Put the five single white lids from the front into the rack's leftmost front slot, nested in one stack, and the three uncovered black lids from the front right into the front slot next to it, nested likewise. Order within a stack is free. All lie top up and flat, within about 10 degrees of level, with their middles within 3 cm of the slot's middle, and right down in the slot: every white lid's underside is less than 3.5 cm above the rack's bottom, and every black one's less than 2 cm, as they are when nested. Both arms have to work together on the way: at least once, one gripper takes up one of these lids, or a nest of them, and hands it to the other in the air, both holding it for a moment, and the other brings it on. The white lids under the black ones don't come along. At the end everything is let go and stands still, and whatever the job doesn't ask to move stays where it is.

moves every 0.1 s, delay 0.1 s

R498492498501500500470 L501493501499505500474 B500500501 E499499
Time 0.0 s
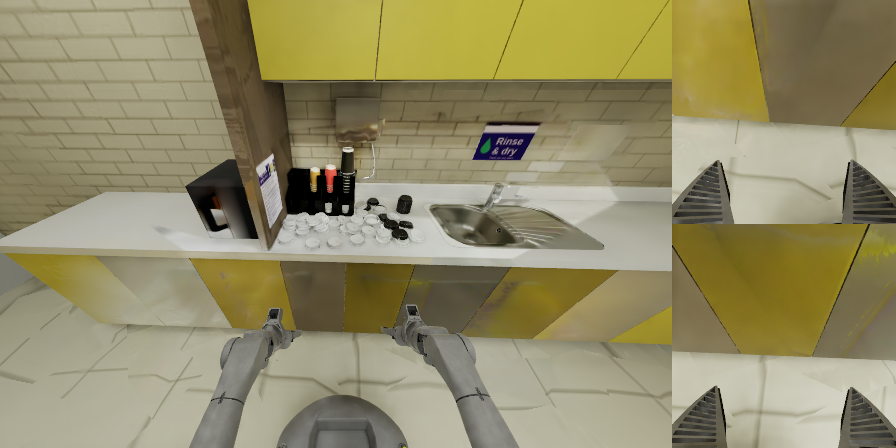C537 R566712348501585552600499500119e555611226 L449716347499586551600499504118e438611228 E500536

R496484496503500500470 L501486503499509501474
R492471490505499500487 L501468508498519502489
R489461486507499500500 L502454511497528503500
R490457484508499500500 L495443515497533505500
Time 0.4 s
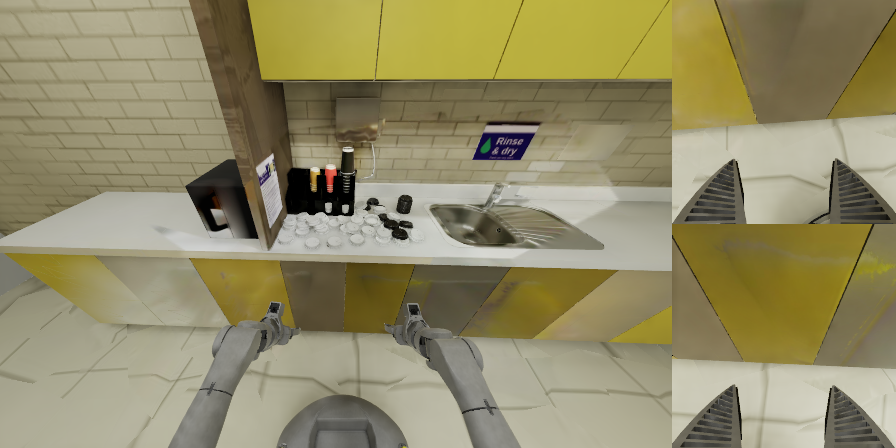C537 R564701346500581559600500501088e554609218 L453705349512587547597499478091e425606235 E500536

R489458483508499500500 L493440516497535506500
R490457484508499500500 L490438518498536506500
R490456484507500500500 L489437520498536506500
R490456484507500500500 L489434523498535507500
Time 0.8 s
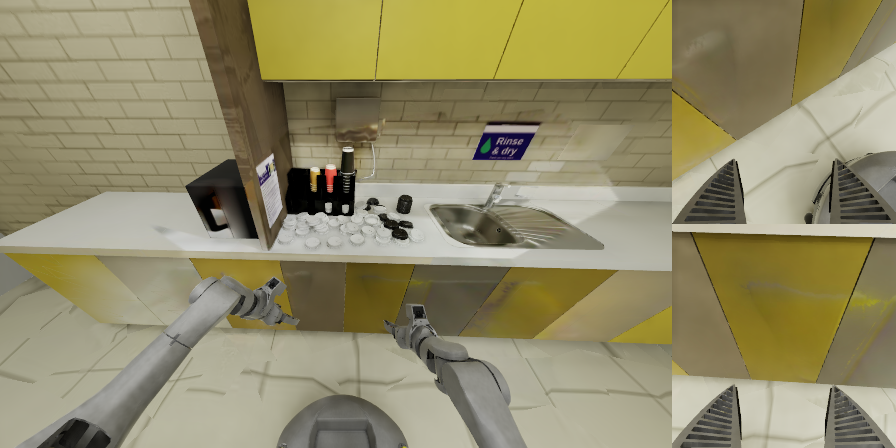C537 R559683341499574568600500502088e553604203 L456683351529591530573499431091e401587255 E500536

R489456485508499500500 L489431527499535507500
R490456485508499500500 L487428531499534508500
R491456484508499500500 L484426534500534511500
R491456485508499500500 L483425537500531516500
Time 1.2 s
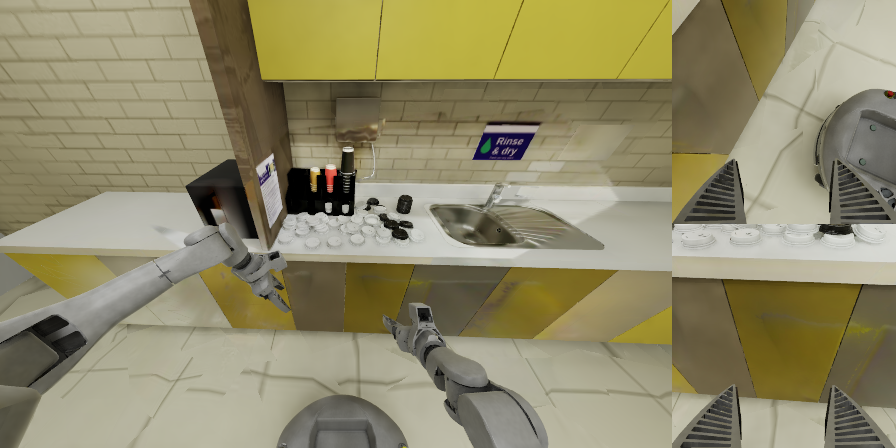C537 R555664336498565576600500503088e553597190 L453660355529596507530498405091e393560277 E500536

R490456485508499500500 L482426537500528520500e518406561
R490456485508499500500 L476426540502524525500e530392559
R491456485508499500500 L469422542503522530500e547380555
R493466488506500500500 L469429539504518528500e548395542
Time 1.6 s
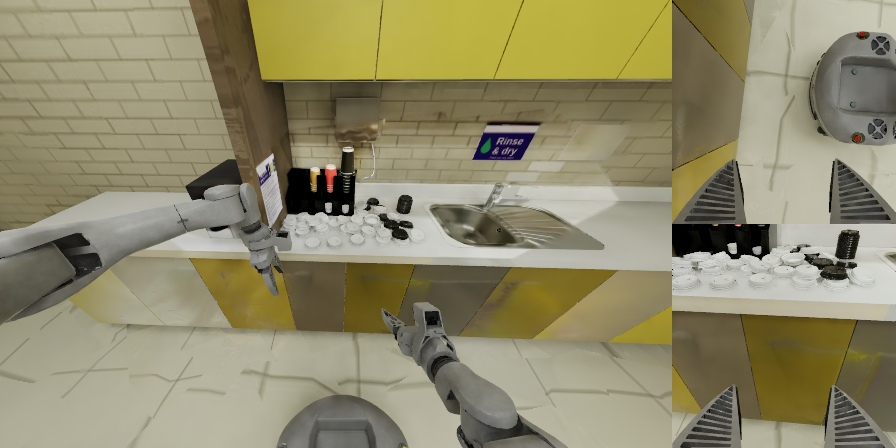C537 R550646331496556583600500505088e554587178 L450647360508600497502496400091e400535295 E500536

R495476490504500499500 L469435538505514525500e545412529
R498488495 L478448533506508516500e530442514
R500496498 L499466525506503504500
L502493505
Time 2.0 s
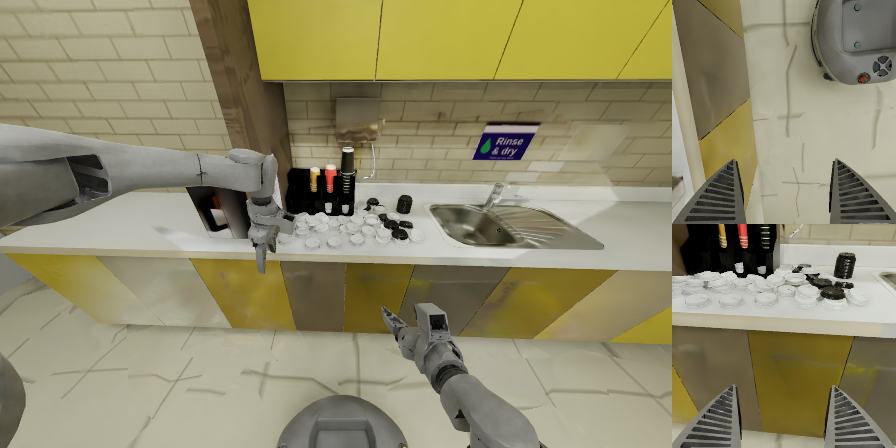C537 R549640328497553585600499505088e555582173 L442630369486599502490500401091e411514304 E500536

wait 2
B504498501
B508495502
B513493502
B516490502
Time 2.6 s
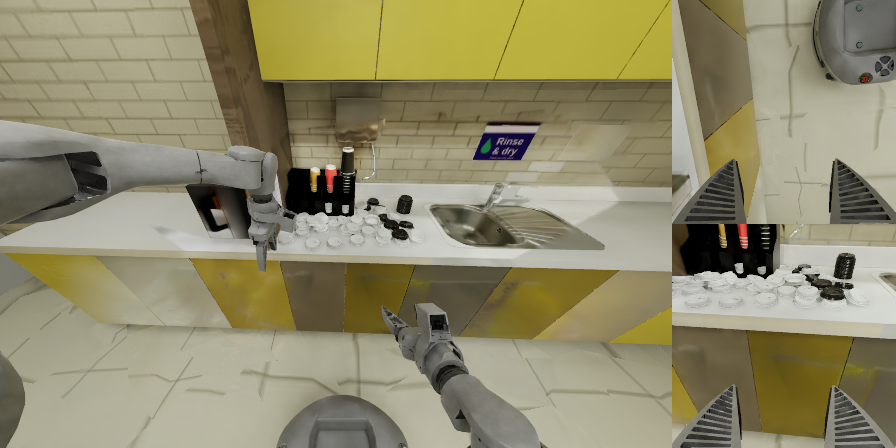C537 R549640329497553585600499505088e556582174 L442630370486599502490500401091e411514305 E500536

B518489502
B519488502
B519488502
B519487502
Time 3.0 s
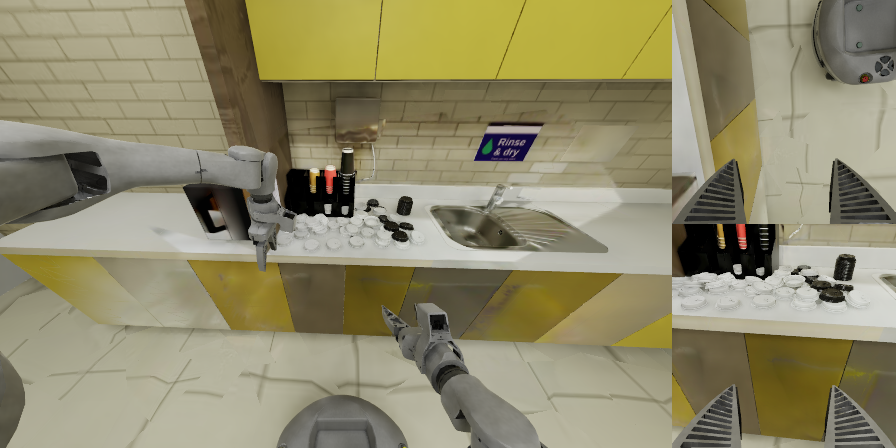C535 R550638334496553585600499506088e558580179 L442628374486599501491500400091e412511308 E500536

B519487502
B519487502
B519487502
B518488502
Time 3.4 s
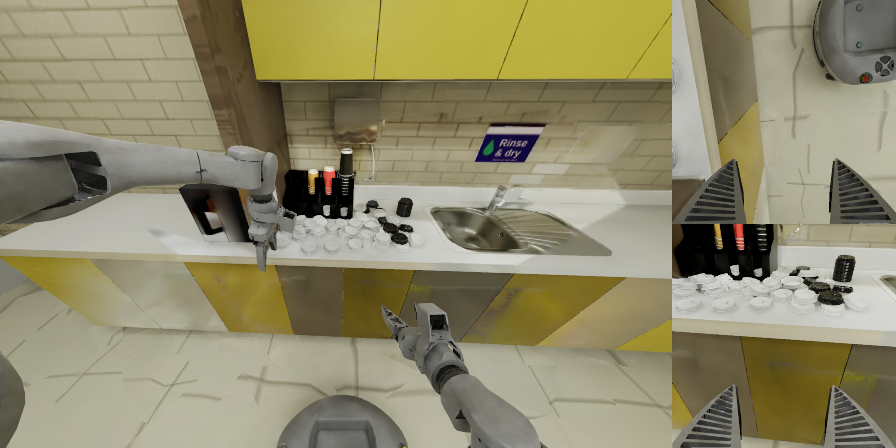C536 R547637332496553585600499505088e554579176 L440627372486599501490500400091e409511306 E500536

B518488502
B518488502
B519488502
B519487502
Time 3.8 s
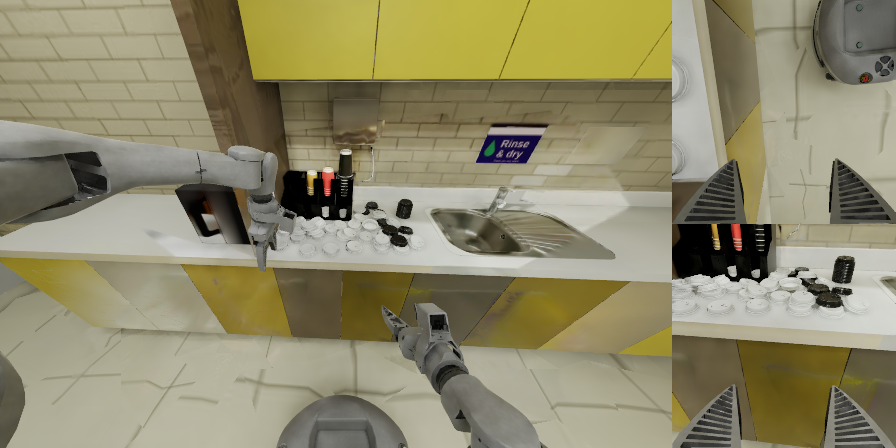C535 R547637333496553585600499505088e554579177 L439627373486599501491500400091e409511307 E500536

B519487502
B519487502
B519487502
B519487502
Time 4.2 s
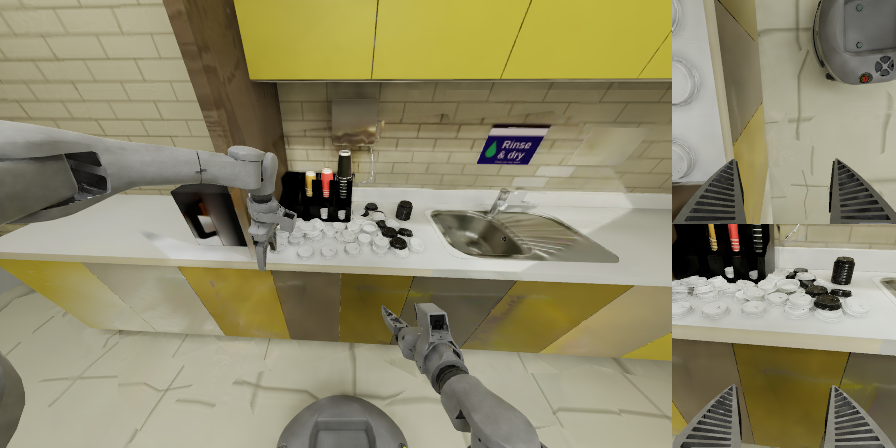C536 R549637333496553585600499506088e557579177 L441627372486599501491500400091e411510306 E500536

B519488502
B519488502
B519488502
B518487502
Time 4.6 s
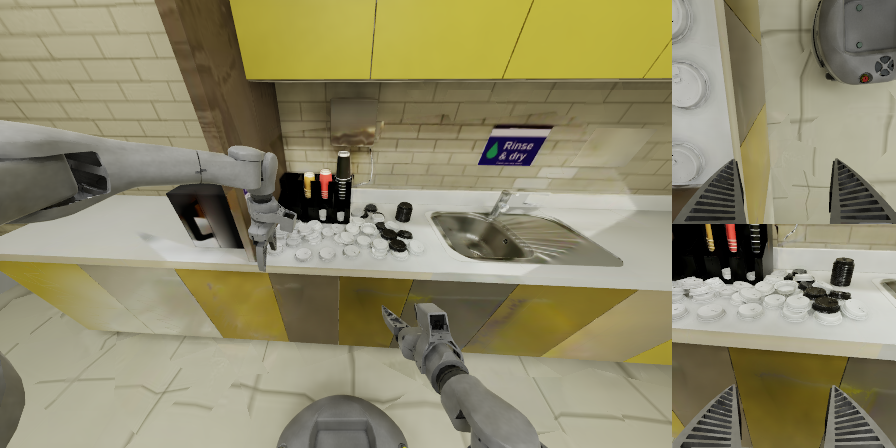C536 R548639335496553585600499505088e555581180 L440629376486599502490500400091e410513310 E500536

B518487502
B518487502
B519487502
B519488502
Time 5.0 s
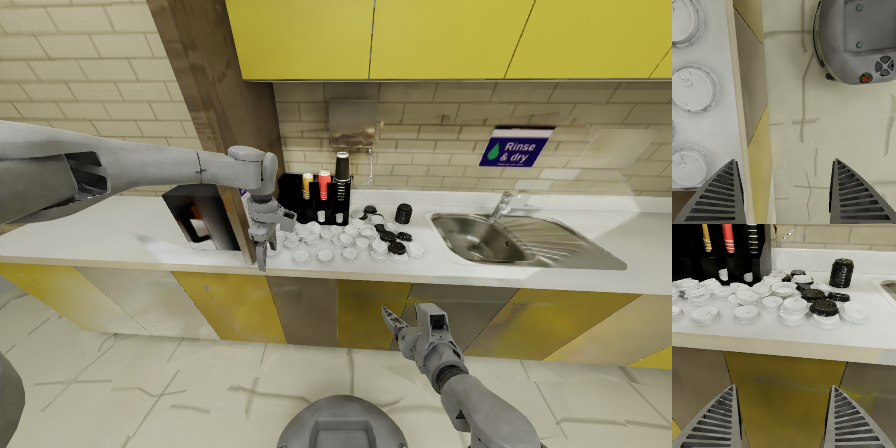C536 R552634333495553585600499507088e561577178 L444625372486599501492500400091e414508306 E500536

B519488502
B519488502
B519487502
B519487502
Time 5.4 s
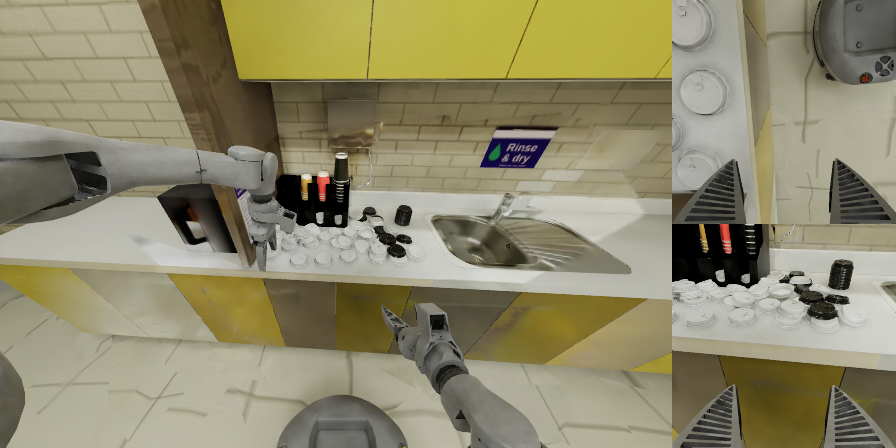C536 R548637332494553585600499508088e559579177 L439627370486599501493500400091e411510303 E500536

B519487502
B519487502
B518488502
B518488502
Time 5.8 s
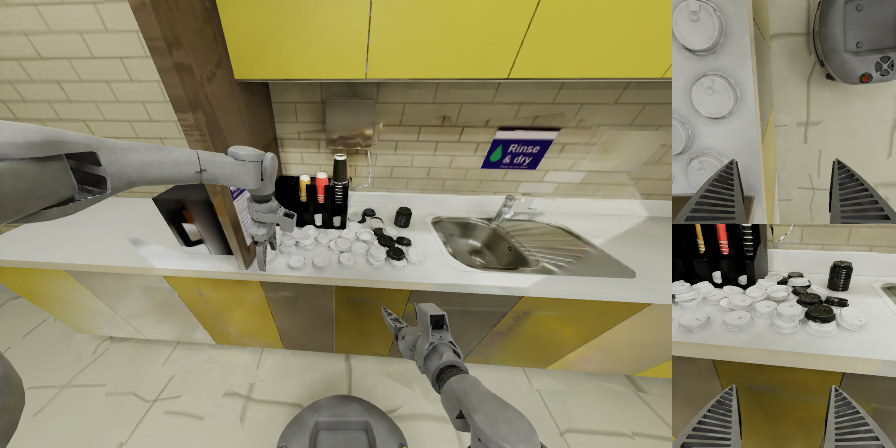C535 R550635336497553585600499504088e555577180 L442626377486599502489500401091e411509311 E500536

B518488502
B519487502
B519487502
B519487502
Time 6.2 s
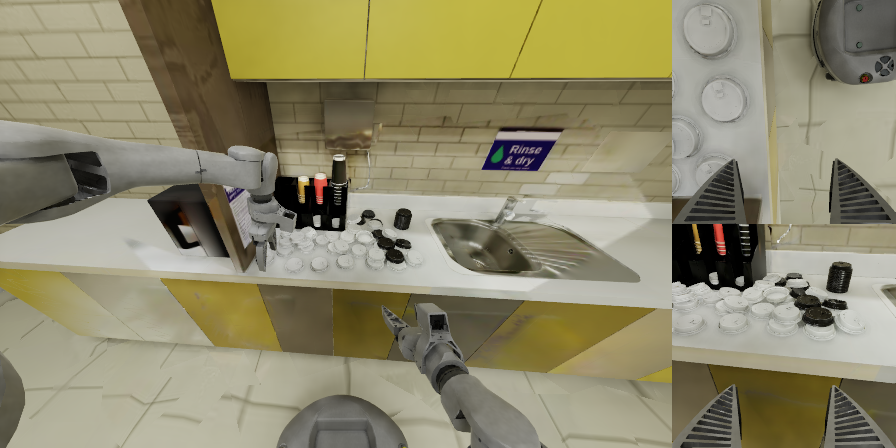C535 R551637332496553585600499505088e558579177 L444627373486599502490500400091e413510308 E500536

B519487502
B519487502
B519488502
B519488502
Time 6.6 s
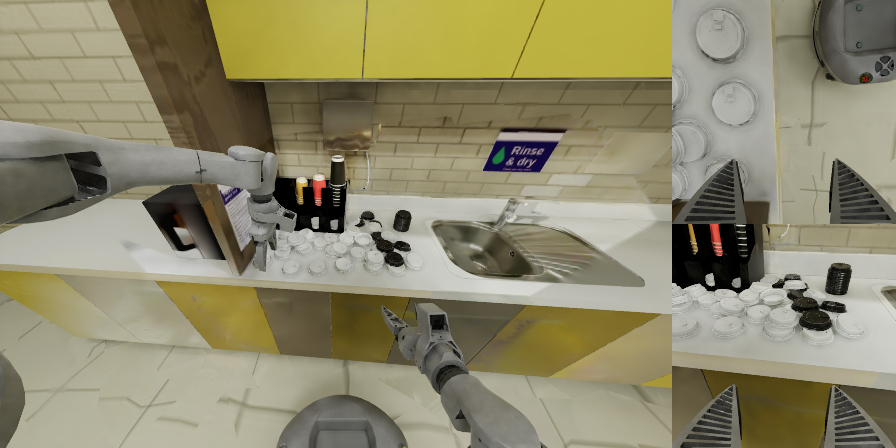C536 R547640331497553585600499505088e553582176 L439630372486599502490500401091e409513306 E500536

B518488502
B518487502
B518487502
B519487502
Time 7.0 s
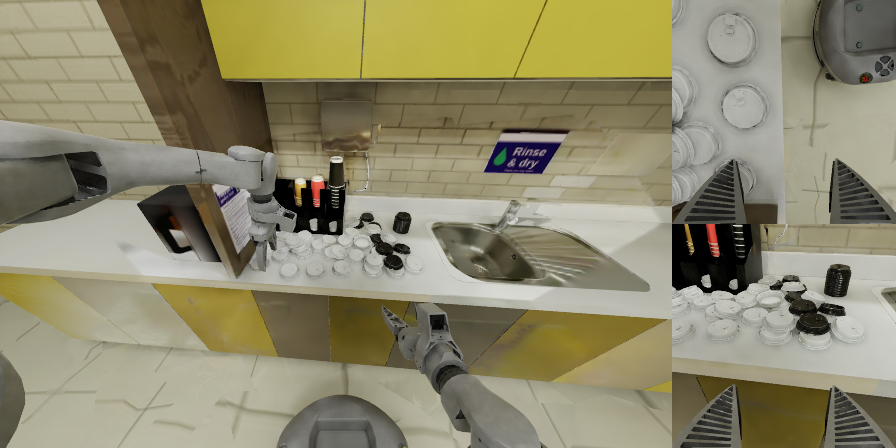C536 R547638331496553585600499505088e554580176 L439628371486599501491500400091e409512306 E500536

B519487502
B519488502
B519488502
B519488502
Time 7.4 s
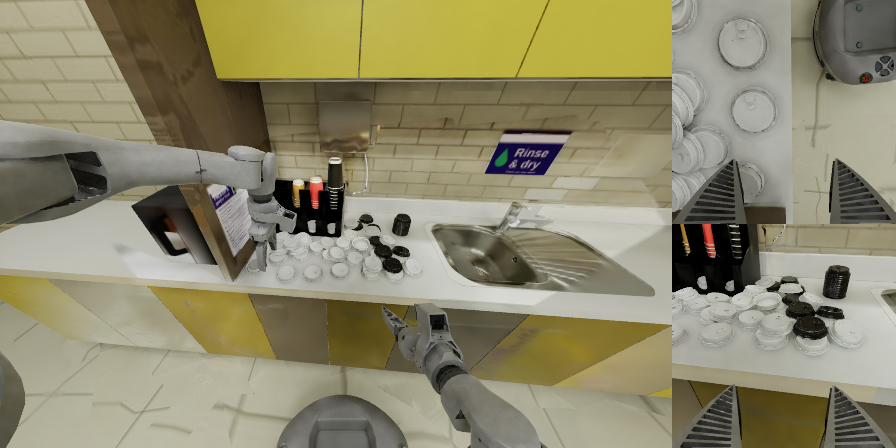C535 R548635333497553585600499504088e553578178 L441626375486599502489500401091e410509310 E500536

B519487502
B519487502
B518487502
B518487502
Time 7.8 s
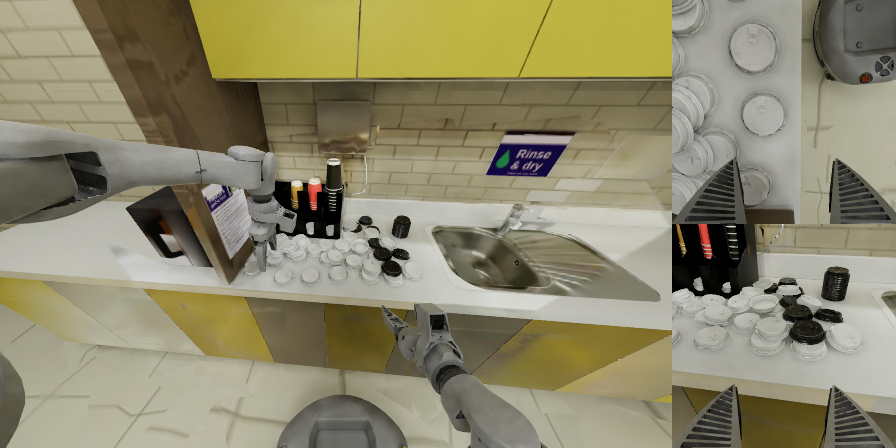C536 R547637331496553585600499505088e554580176 L440628371486599501490500400091e409511306 E500536

B518487502
B519488502
B519488502
B519488502
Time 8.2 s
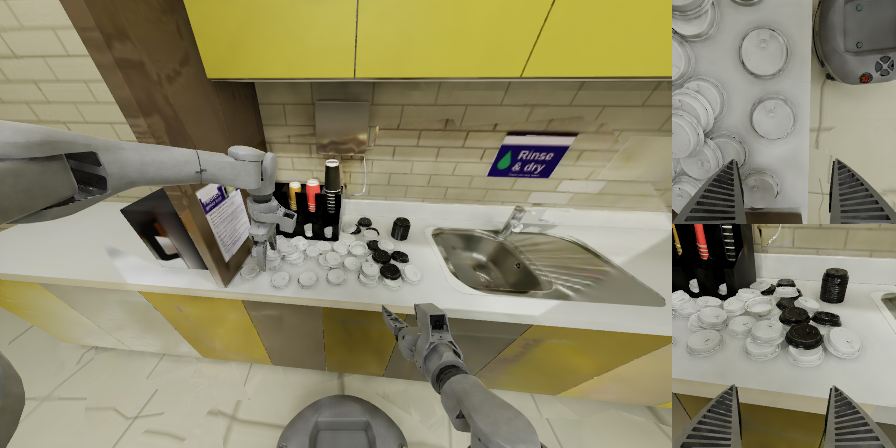C535 R549636334496553585600499506088e558578178 L441626374486599501491500400091e412510308 E500536

B519487502
B519487502
B519487502
B518487502
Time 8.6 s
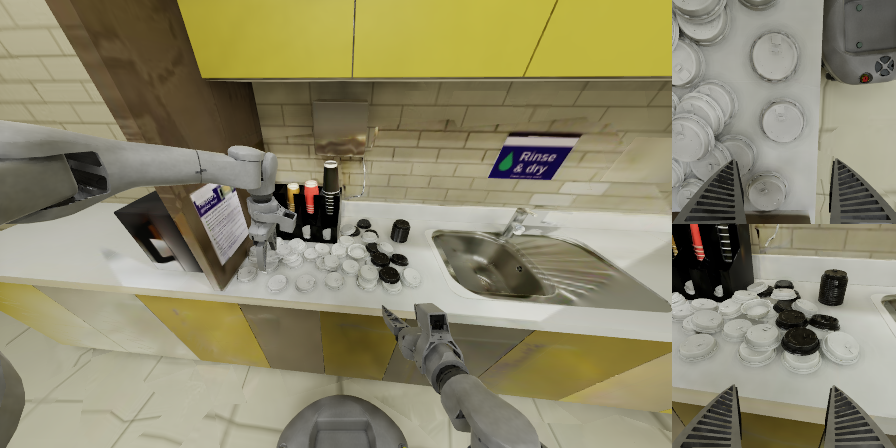C536 R548639330496553585600499505088e555581174 L441629370486599501490500400091e410513304 E500536

B518488502
B518488502
B518488502
B519487502
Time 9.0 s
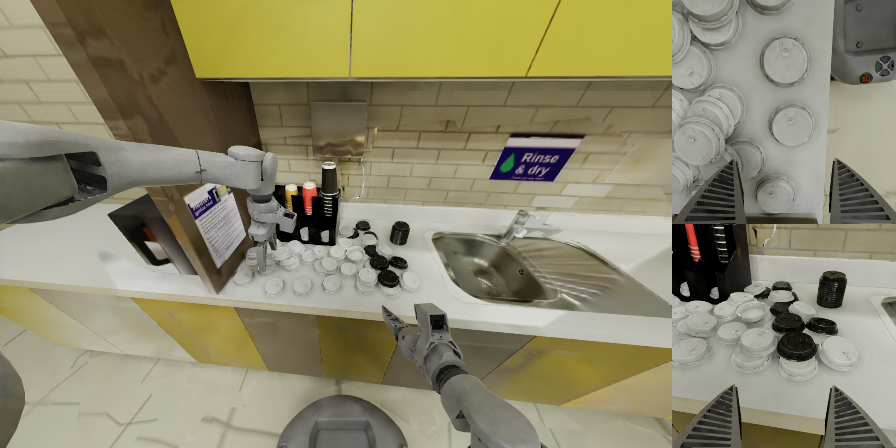C535 R550635331496553585600499505088e556577176 L442626372486599502490500400091e411509306 E500536

B519487502
B519487502
B519487502
B519487502
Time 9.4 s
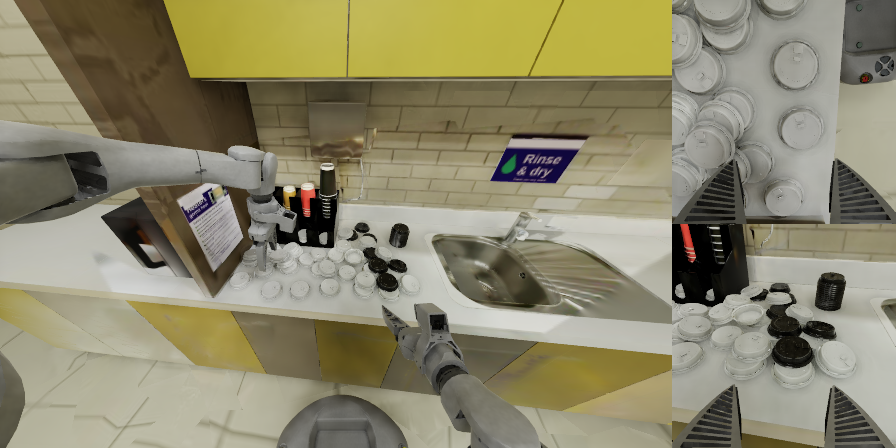C536 R551637330496553585600499505088e558580174 L444628370486599501490500400091e413511304 E500536

B519488502
B519488502
B519488502
B518487502
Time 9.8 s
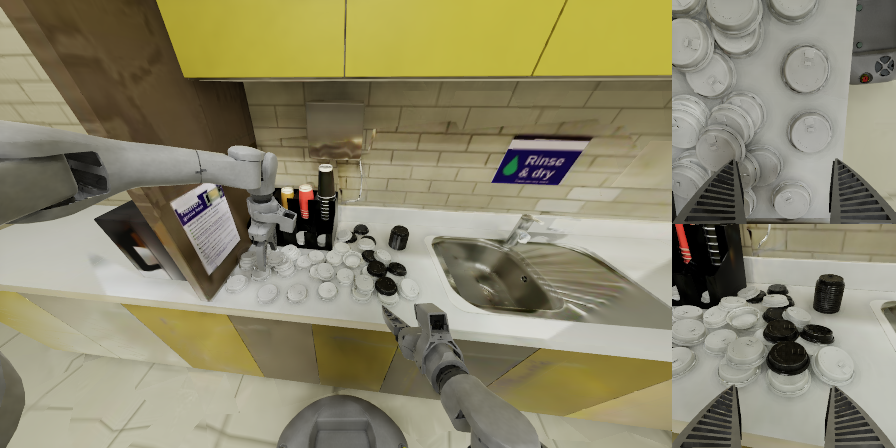C536 R546636332496553585600499506088e554578176 L438627371486599501491500400091e408510305 E500536

B518487502
B518487502
B514490501
B510493501
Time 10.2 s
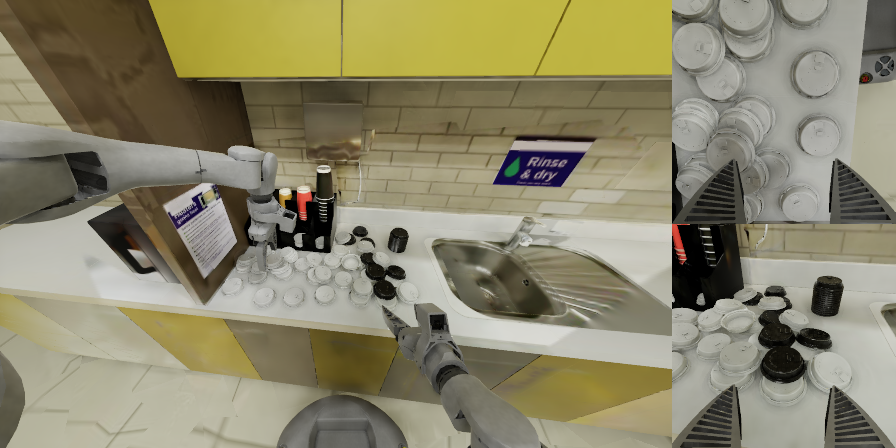C536 R545637331495553585600499506088e553579175 L436627370486599501491500400091e406511304 E500536

B506495501
B504496501
hold
hold
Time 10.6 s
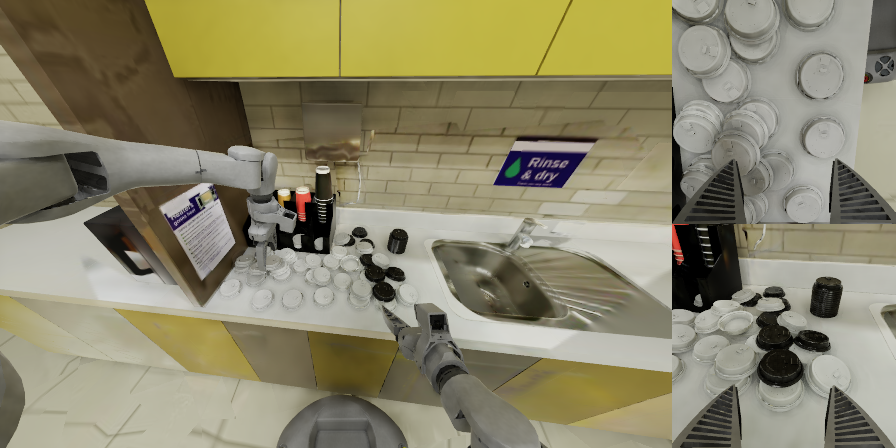C536 R549637328498553585600499504088e553580172 L442628370486599502489500401091e410511304 E500536

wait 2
L493503499
L486507498501500500500
L467518496503501500500
L453527493504501499500e473502478
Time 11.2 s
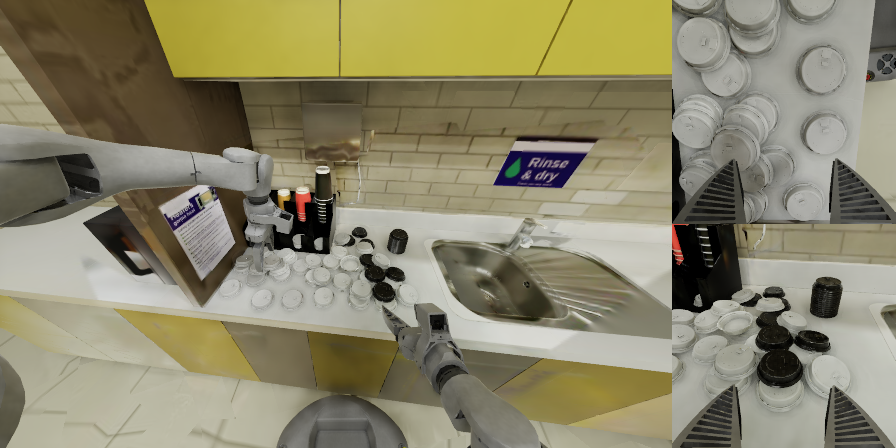C536 R549637328498553585600499503088e553580172 L435631370486599505488503401091e406512301 E500536

L442532489503500499500e470504473
L441526495505500499500
L442528494505501499500
L446531490504500499500
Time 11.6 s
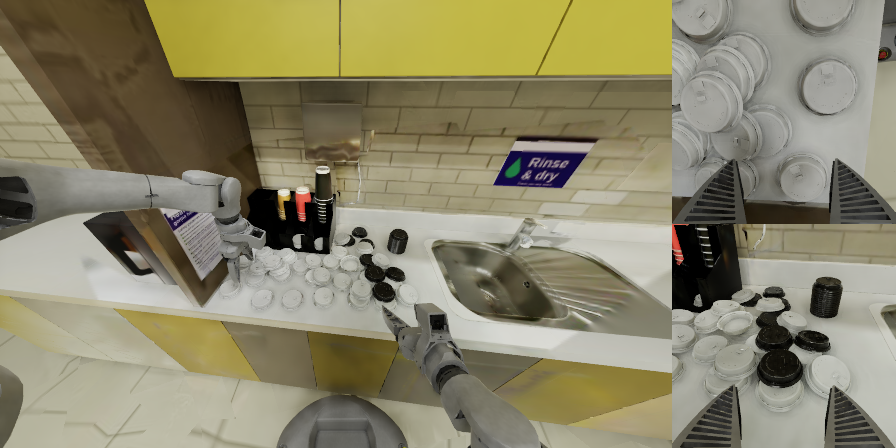C536 R549637328498553585600499504088e553580172 L412643368487599511487509401091e395515292 E500536

L460523491
L474515493501500500500
L488507497
L495504497
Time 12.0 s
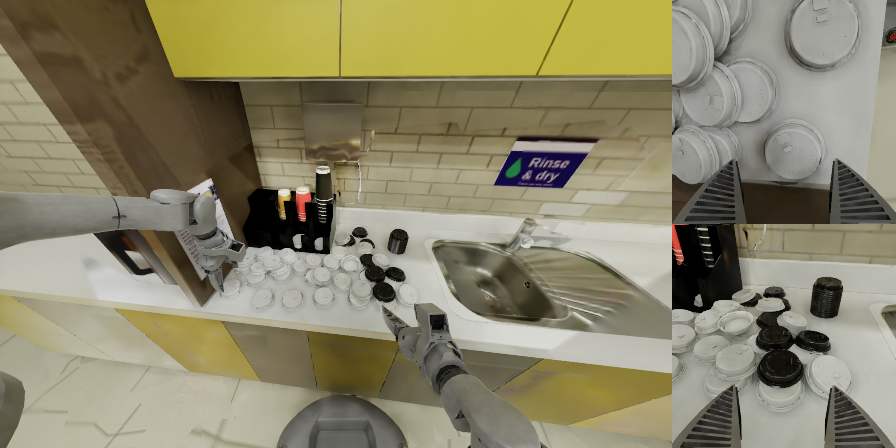C536 R549637328498553585600499504088e553580172 L400650366488598513487512402091e390519286 E500536

L499502499
L499502499
hold
hold
hold
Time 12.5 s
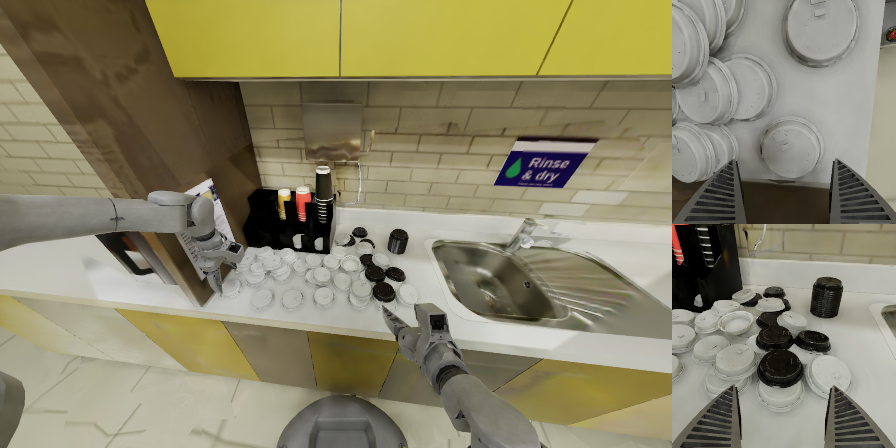C536 R549637328498553585600499504088e553580172 L400650365488598513487512402091e390519286 E500536

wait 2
L500506499
L501512498
L501516496
L500517496
L500515496
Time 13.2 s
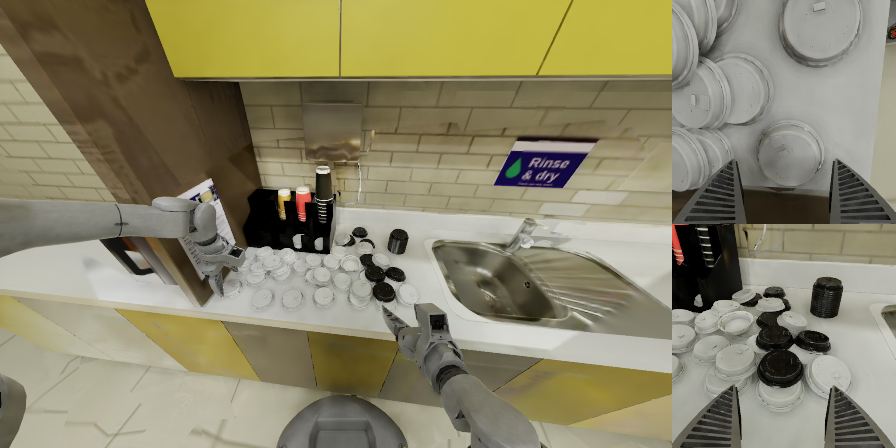C536 R549637328498553585600499504088e553580172 L400655365488598514486512402091e390521287 E500536

L500513497
L500511498
L501510498
L501506499500500499495
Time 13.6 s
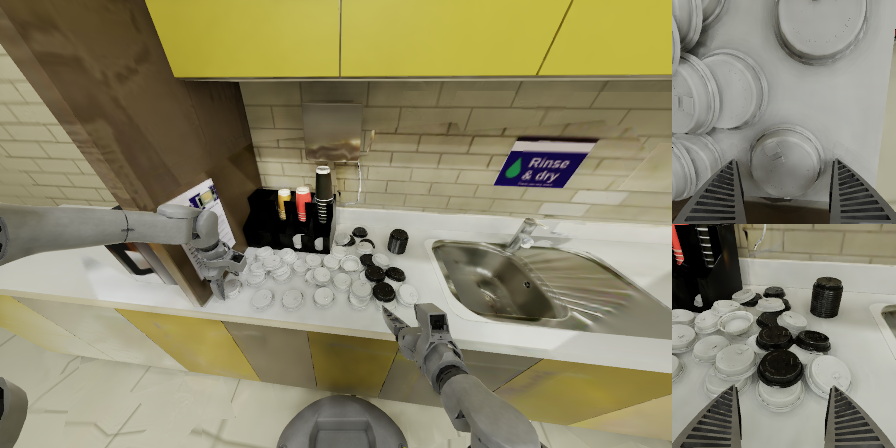C536 R549637328498553585600499504088e553580172 L400660365487598514486512402091e391523288 E500536

L501503499500500499495
L501501499500499500492
L501500499500499500492
L501500499500500500492
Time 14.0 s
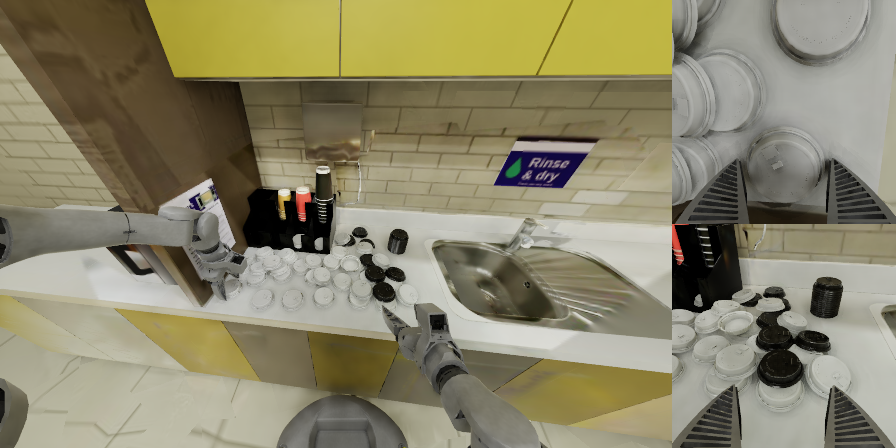C536 R549637328498553585600499504088e553580172 L400661365488598514486512402080e391523288 E500536

L500500499500500500492
L500500499500500500492
L501499500500500500492
L500499500500500500492
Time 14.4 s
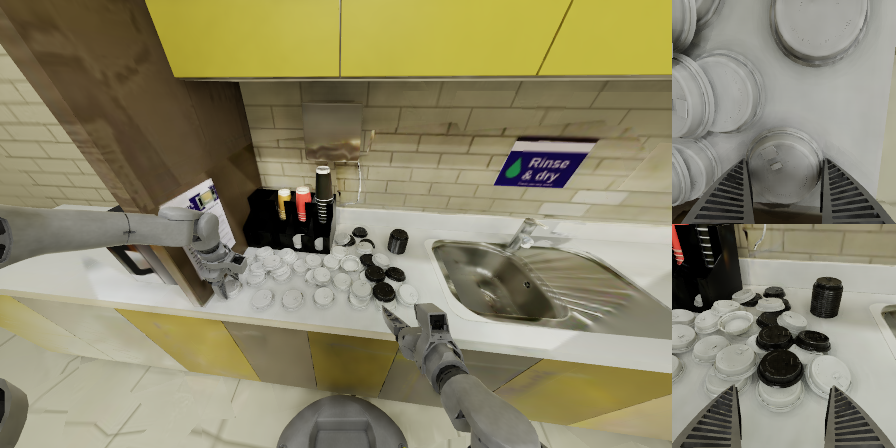C536 R549637328498553585600499504088e553580172 L400661364488598514486512402071e391523288 E500536

L500500500500500500495
L500500500500500500495
L500491500500500500506
L500483499
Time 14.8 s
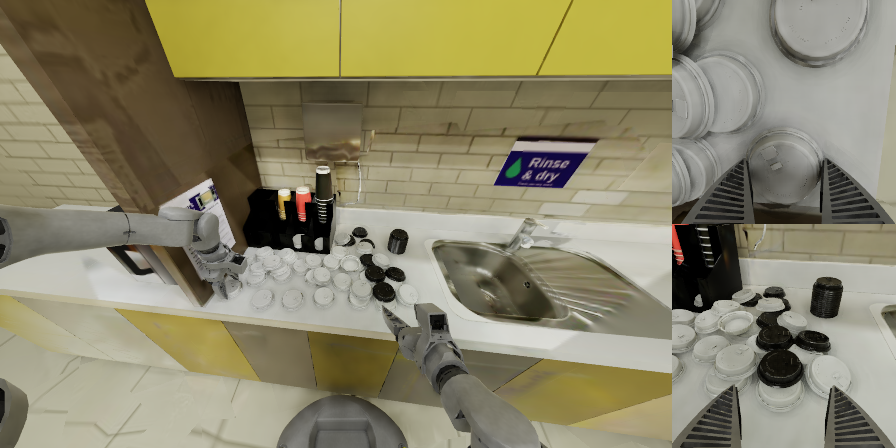C536 R549637328498553585600499504088e553580172 L400660364488598513486512402071e391522287 E500536

L503465501500499500500
L507452501
L524446506502495500500
L539448509502491500500
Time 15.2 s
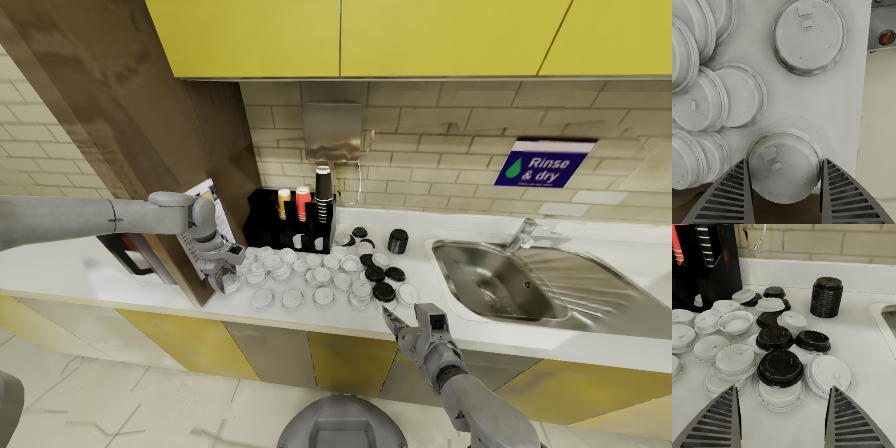C536 R549637328498553585600499504088e553580172 L405644363488598512490511401071e390517285 E500536

L535463507501493500500
L524477506501496500500
L512489503
L505495502e504493504
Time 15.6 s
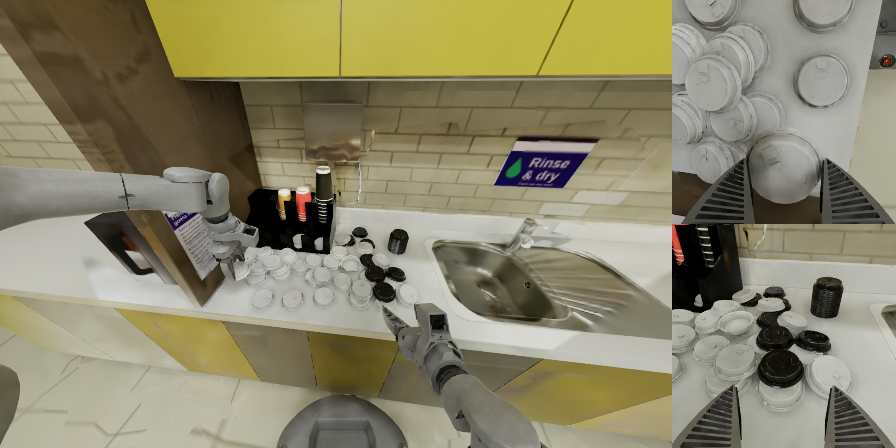C536 R549637328498553585600499504088e553580172 L415634365487598512497512401071e392513287 E500536

L501498501e503494502
L500496504
L500497503
hold
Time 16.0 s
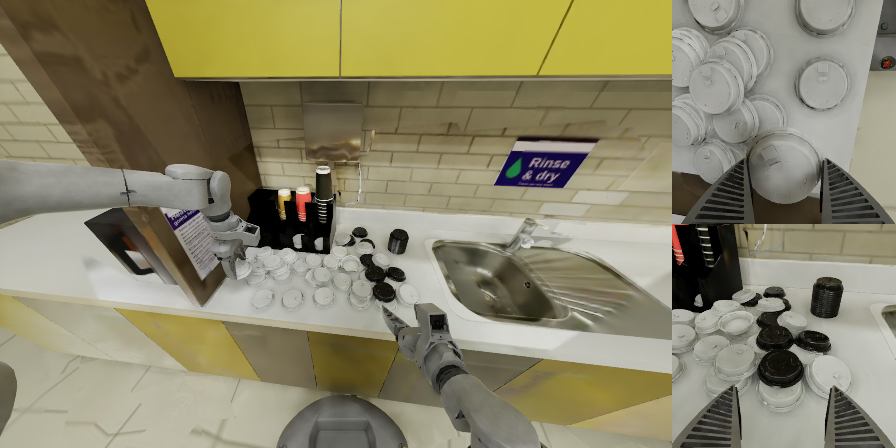C536 R549637328498553585600499504088e553580172 L416634365487598512497512401071e393511288 E500536

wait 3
B502498494
B502498488
B503498484
B503497481
B503497481
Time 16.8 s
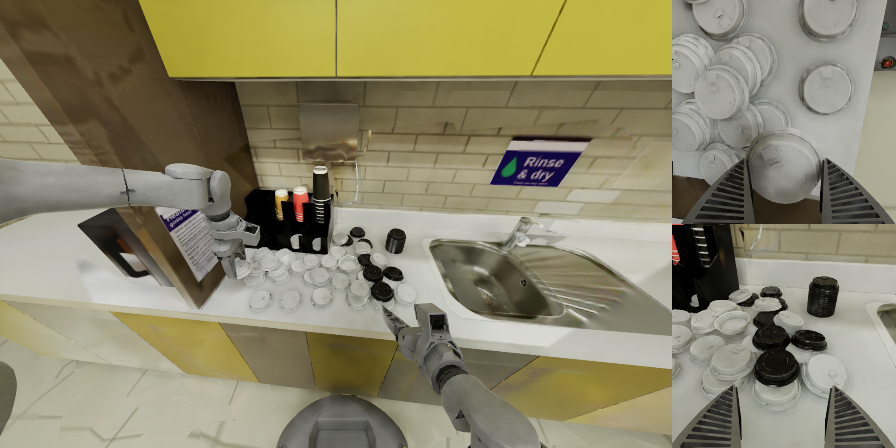C536 R550637327498553585600499503088e553580172 L417634366487598512496512401071e393511289 E500536

B504497481
B504497480
B504497480
B504497480
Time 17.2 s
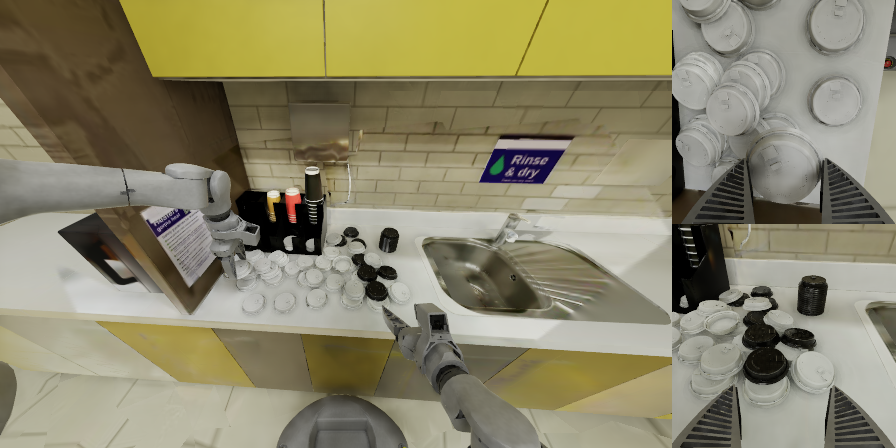C535 R547632331497553585600499505088e553574175 L414629367487598512498512401071e392506290 E500536

B504497481
B504497481
B504497481
B504497481
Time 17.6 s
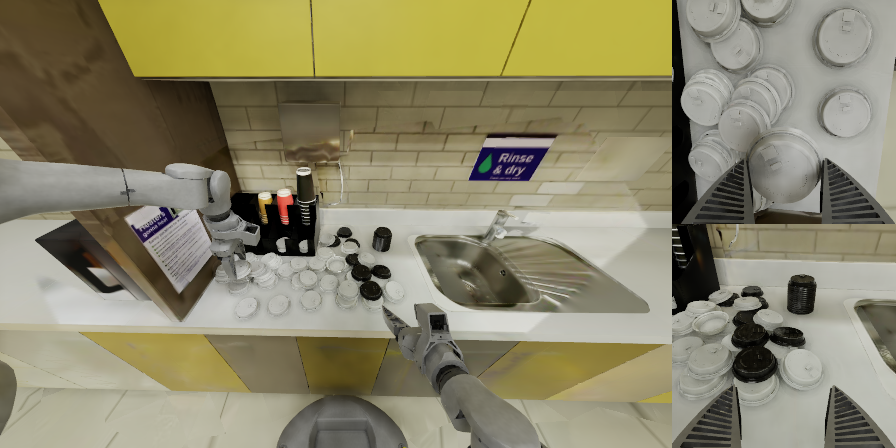C535 R547632331497553585600499505088e553574175 L414629367487598512498512401071e392506290 E500536

B503497480
B503497480
B504497480
B504497480
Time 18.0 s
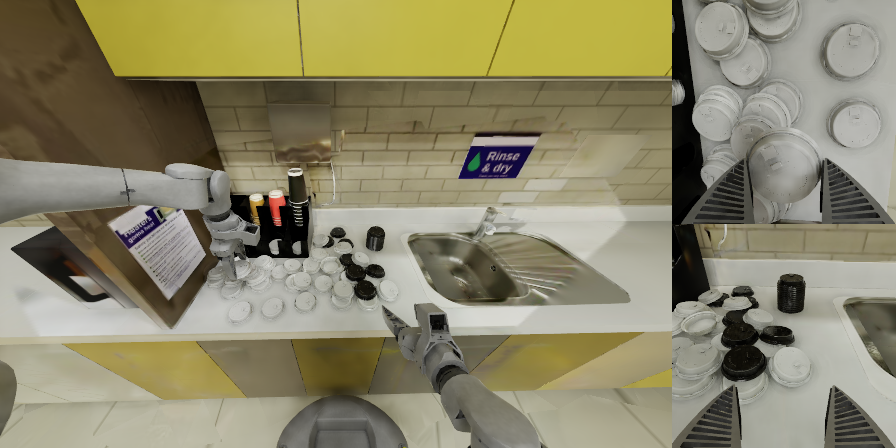C536 R548638329497553585600499505088e554580174 L414635365487598512498512401071e392512288 E500536

B504497481
B504497481
B504497481
B504497481
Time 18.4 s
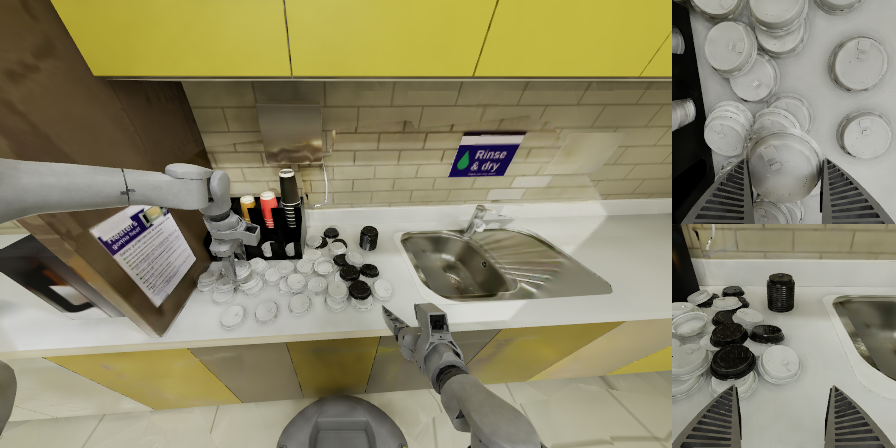C536 R548637331497553585600499504088e554579176 L414634367487598512498512401071e392511290 E500536

B504497481
B504497480
B504498480
B504498480
